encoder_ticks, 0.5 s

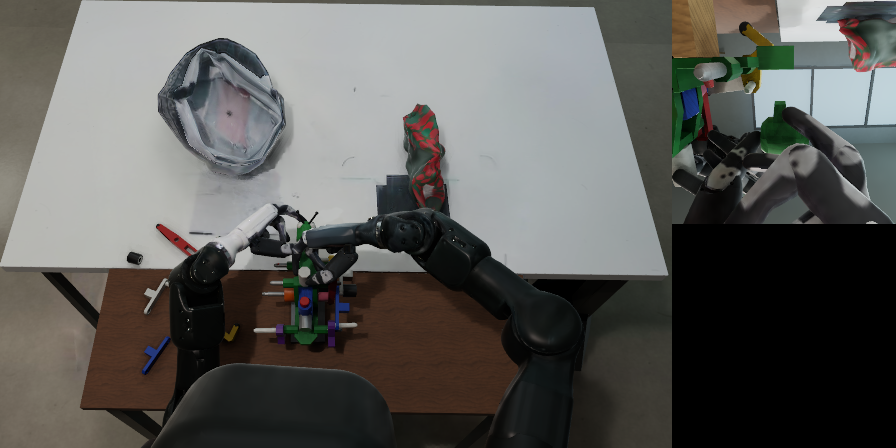R joints -76 -30 72 25 33 -5 36, 441 31 172, -73 64 -25, 66 75 1, 18, tips -74 91 151, -80 133 160, -83 101 130, -110 121 131, -96 103 84. L joints -41 -3 15 7 48 22 -56, 542 40 141, 4 -100 -4, 100 4 1, 39, tips 65 92 156, 70 151 160, 74 111 130, 101 133 132, 88 112 84. Camera 28 -40 1102, 49 2 -87, 5 -100 1
1184,1705,2872,2330,2428,1995,2458,18,-74,91,151,-80,133,160,-83,101,130,-110,121,131,-96,103,84,1577,2019,2214,2125,2592,2298,1410,39,65,92,156,70,151,160,74,111,130,101,133,132,88,112,84

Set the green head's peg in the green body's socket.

1184,1704,2875,2326,2427,2008,2453,0,-74,91,151,-80,133,160,-83,101,130,-110,121,131,-96,103,84,1592,1985,2271,2140,2606,2249,1422,0,65,92,156,70,151,160,74,111,130,101,133,132,88,112,84
